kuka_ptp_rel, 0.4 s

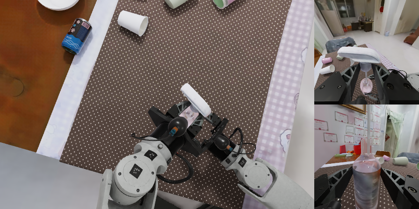R joints -103 -87 68 -91 -4 -13 -4, 473 -6 121, 95 31 1, 31 -95 0, 64. L joints 45 -44 -48 -106 -46 40 -37, 467 -8 321, 30 -83 -46, -95 -33 -2, 31. Camera 388 144 1068, 17 -9 -98, -50 -87 0

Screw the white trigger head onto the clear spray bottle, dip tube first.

R: GRIP(24.3)
L: PTP_REL {A1 4.13, A2 -0.25, A3 2.55, A4 2.49, A5 3.04, A6 -6.47, A7 0.59}
L: GRIP(0.0)
